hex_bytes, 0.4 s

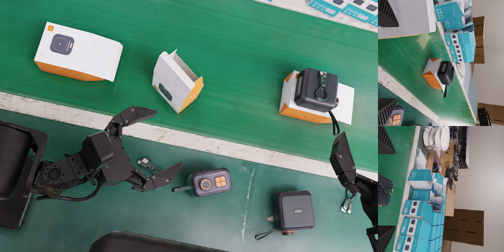R 423 591 141, -5 26 96, 100 -3 6, 108. L 73 705 133, 84 33 43, 45 0 -89, 108. Camera 845, 14 97 21, 99 -15 0

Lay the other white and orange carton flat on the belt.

80080080080080080000081C5C386F96A85D78B001
